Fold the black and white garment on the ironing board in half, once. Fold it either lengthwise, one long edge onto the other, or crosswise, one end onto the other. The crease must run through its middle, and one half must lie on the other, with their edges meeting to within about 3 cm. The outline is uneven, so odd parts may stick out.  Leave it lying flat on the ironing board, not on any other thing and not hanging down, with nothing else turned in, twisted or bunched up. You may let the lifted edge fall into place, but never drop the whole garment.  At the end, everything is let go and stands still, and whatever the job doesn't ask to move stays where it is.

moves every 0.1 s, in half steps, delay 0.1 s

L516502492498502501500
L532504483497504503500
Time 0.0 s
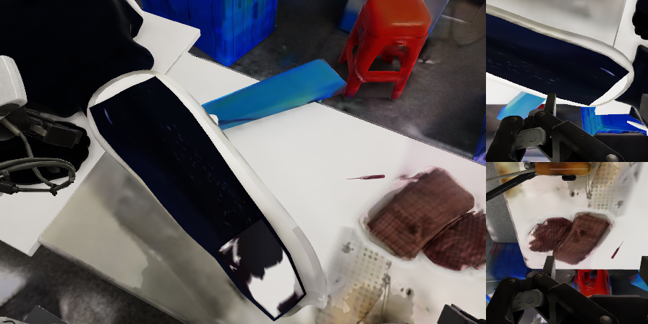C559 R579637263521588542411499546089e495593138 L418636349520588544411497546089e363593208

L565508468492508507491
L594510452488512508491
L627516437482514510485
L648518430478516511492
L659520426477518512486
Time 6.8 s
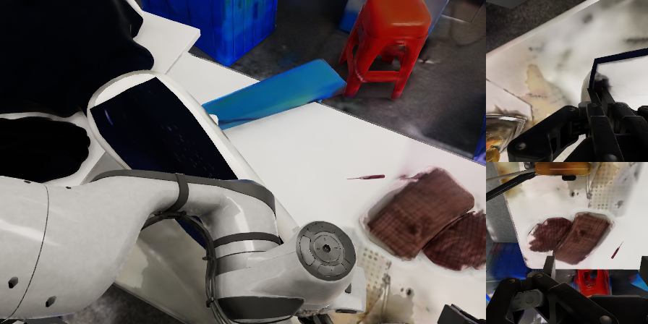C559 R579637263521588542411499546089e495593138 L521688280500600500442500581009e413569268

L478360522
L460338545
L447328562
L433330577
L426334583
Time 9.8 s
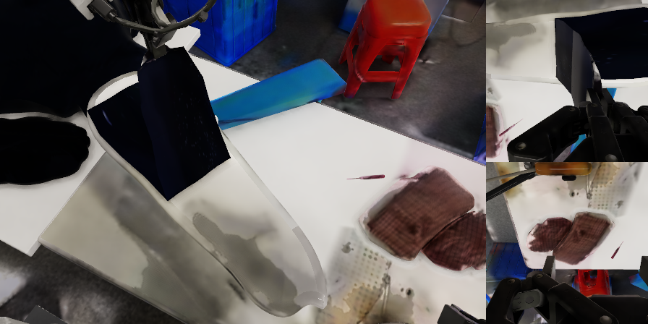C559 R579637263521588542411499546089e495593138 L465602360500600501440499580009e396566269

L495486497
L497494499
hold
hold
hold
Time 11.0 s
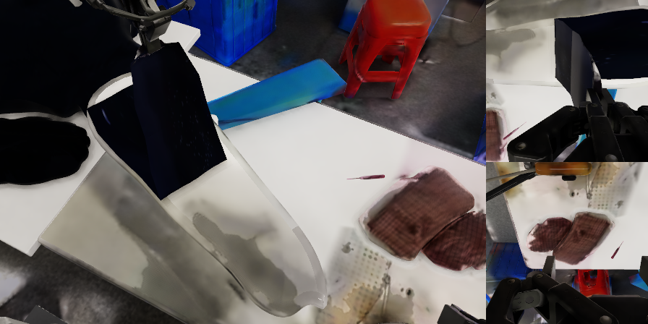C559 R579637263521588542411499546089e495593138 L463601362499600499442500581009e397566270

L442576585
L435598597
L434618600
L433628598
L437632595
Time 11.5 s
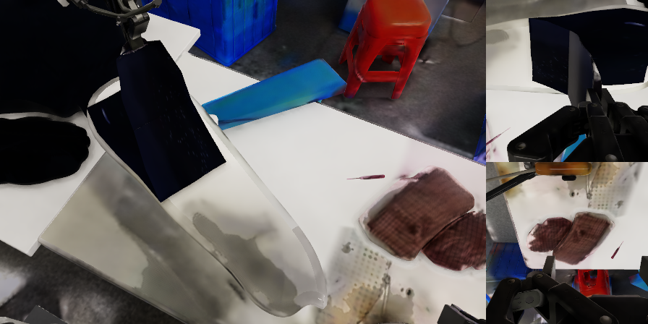C559 R579637263521588542411499546089e495593138 L451615378500600498442502581009e397566275

L438632592
L437630590
L437630590
L435628591
L436628593
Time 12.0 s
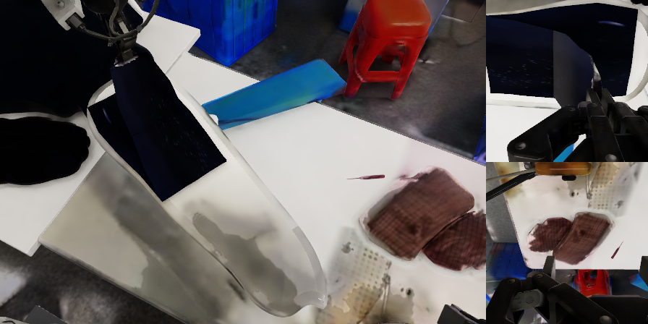C559 R579637263521588542411499546089e495593138 L437640397500600497442502581009e398569285

L438632588
L443638582
L457636563
L470634550
L485620530
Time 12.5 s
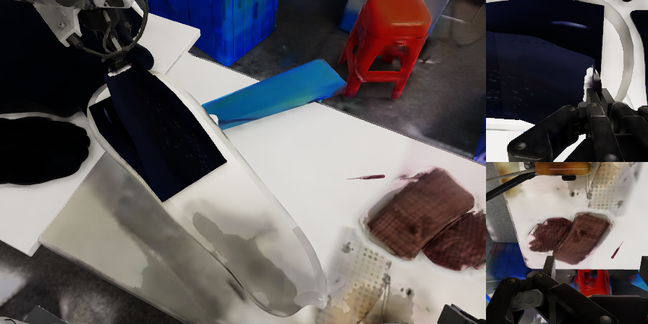C559 R579637263521588542411499546089e495593138 L426662412498600499442500581009e400573297

L495606516
L502582506
L504562501
L505540496503498495491
L505528496504498494491
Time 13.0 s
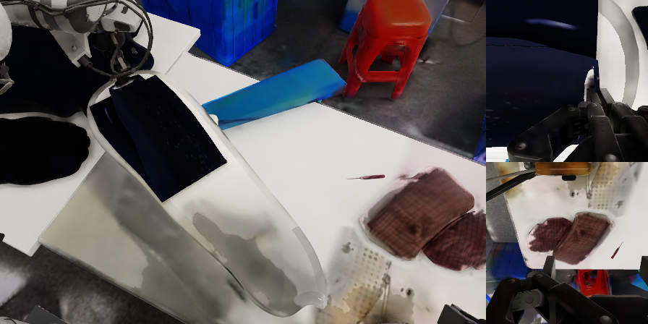C559 R579637263521588542411499546089e495593138 L424677415498600498442500582009e402577303

L505520496504498494491
L505516496504498494491
L505514496503498495525
L505512496503498495525
L505512496503498495524
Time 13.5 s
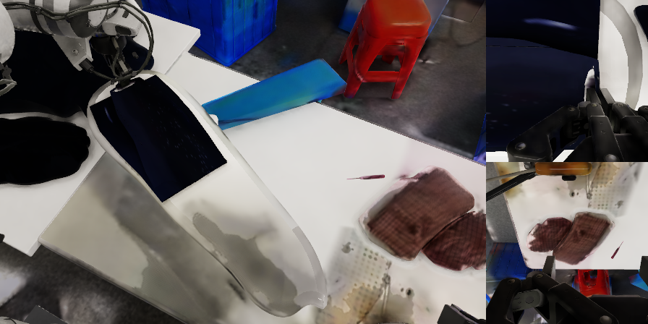C559 R579637263521588542411499546089e495593138 L424678415498600498442500582014e402577303

L505510496503498497515
L505510496503498497506
L504508494
L504506492
L502502493
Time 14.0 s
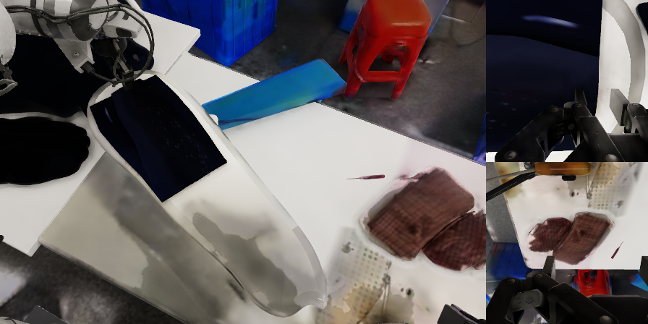C559 R579637263521588542411499546089e495593138 L425680415499600499442500581034e402577303

L502496493
L501494496
L501492496
L501494496
L501482496500500500506
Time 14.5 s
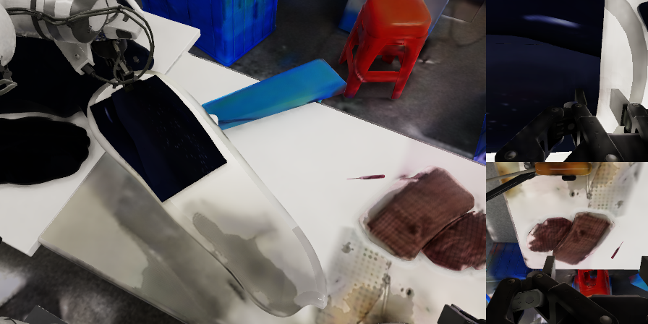C559 R579637263521588542411499546089e495593138 L425680415499600499442500581034e402577303

L501470496500500500506
L501444497500500500515
L501422496498500501511
L500398494496500501521
L499382498496500501513
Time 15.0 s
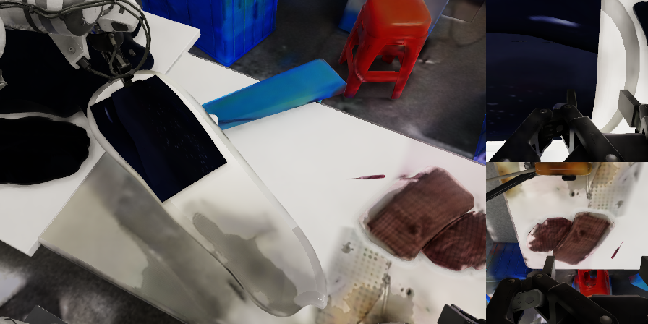C559 R579637263521588542411499546089e495593138 L425673414500600501442499581052e401575300

L498388501496500501523
L499400503497500503514
L497428505497500503520
L496452508495500504513
L496476508495500504506
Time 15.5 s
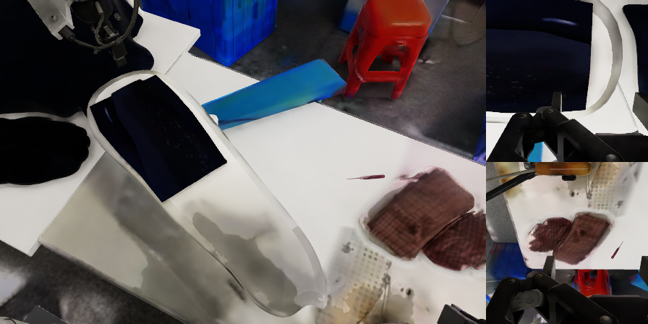C559 R579637263521588542411499546089e495593138 L426654413502600502442500581081e399573296

L496490508495500504500
L496498508495500504500
L496498508495500504500
L496498508495500504500
L495500510
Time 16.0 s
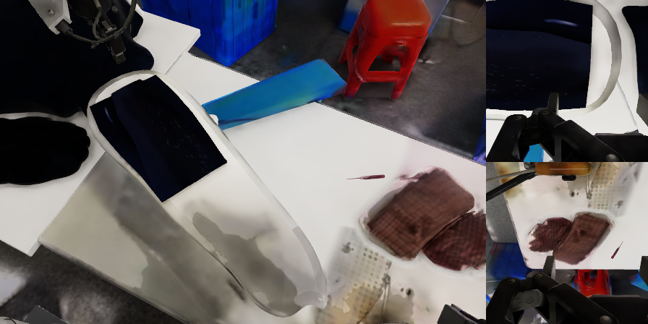C559 R579637263521588542411499546089e495593138 L425651413501600500442501582084e399573296

L496502512
L495504510
L496504508
L497502503
hold
